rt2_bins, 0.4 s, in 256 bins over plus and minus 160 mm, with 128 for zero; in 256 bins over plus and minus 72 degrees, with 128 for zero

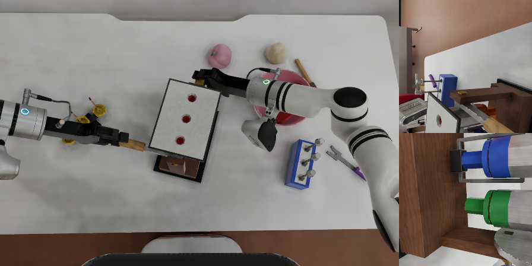R 467 -22 113, 42 77 -49, 12 48 87, 21. L 310 151 161, -4 -84 -54, 3 54 -84, 37. Camera 149 3 782, 27 -3 -96, -1 -100 3

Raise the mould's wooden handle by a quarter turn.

0 128 128 128 128 128 128 255 127 119 137 132 127 128 89
